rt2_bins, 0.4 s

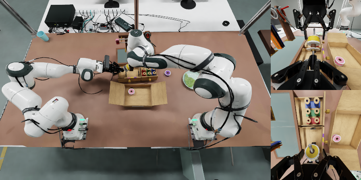R 434 61 179, -1 14 -99, -100 -7 0, 76. L 432 134 128, 7 -90 -43, -100 -7 0, 17. Camera -110 8 1027, 37 1 -93, 0 -100 -1

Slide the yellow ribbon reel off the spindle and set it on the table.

0 128 128 128 128 128 128 35 128 128 128 128 128 128 254
